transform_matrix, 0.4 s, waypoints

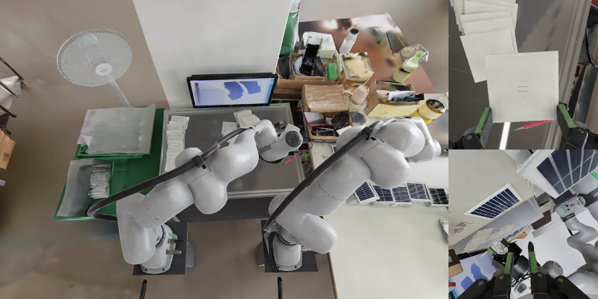R 283 -615 177, -3 88 -48, -87 22 44, 25. L 443 -330 93, 39 -7 -92, 31 -93 20, 89. Camera -166 -30 1246, 46 0 -89, -2 -100 -1
right matrix: -0.493 -0.870 -0.026 0.283 -0.427 0.216 0.878 -0.615 -0.758 0.444 -0.478 0.177; gripper: 0.025
left matrix: 0.871 0.305 0.385 0.443 0.356 -0.932 -0.068 -0.330 0.338 0.196 -0.920 0.093; gripper: 0.089

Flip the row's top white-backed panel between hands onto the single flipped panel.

right matrix: -0.778 -0.628 -0.022 0.324 -0.310 0.353 0.883 -0.566 -0.547 0.694 -0.469 0.177
left matrix: 0.937 0.133 0.322 0.383 0.226 -0.935 -0.273 -0.324 0.265 0.329 -0.906 0.143; gripper: 0.079
